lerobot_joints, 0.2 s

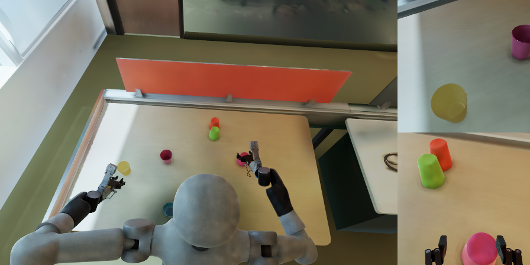R joints 13 50 -20 -104 58 39 -13, 543 -249 142, 79 23 -57, 28 -96 0, 68. L joints -29 111 77 -113 -76 -6 -4, 335 469 130, 71 -12 -70, -30 -94 -14, 26. Camera -100 22 1344, 54 1 -84, 6 -100 3
{"right_j1.pos": 12.6, "right_j2.pos": 49.8, "right_j3.pos": -20.5, "right_j4.pos": -104.1, "right_j5.pos": 58.0, "right_j6.pos": 38.7, "right_j7.pos": -13.0, "right_grip.pos": 99, "left_j1.pos": -29.3, "left_j2.pos": 111.3, "left_j3.pos": 77.2, "left_j4.pos": -112.8, "left_j5.pos": -76.2, "left_j6.pos": -6.3, "left_j7.pos": -4.2, "left_grip.pos": 37}

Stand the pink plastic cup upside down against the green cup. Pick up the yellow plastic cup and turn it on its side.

{"right_j1.pos": 8.7, "right_j2.pos": 52.7, "right_j3.pos": -18.9, "right_j4.pos": -105.3, "right_j5.pos": 58.3, "right_j6.pos": 36.7, "right_j7.pos": -11.6, "right_grip.pos": 100, "left_j1.pos": -29.3, "left_j2.pos": 111.3, "left_j3.pos": 77.2, "left_j4.pos": -112.8, "left_j5.pos": -76.2, "left_j6.pos": -6.3, "left_j7.pos": -4.2, "left_grip.pos": 38}
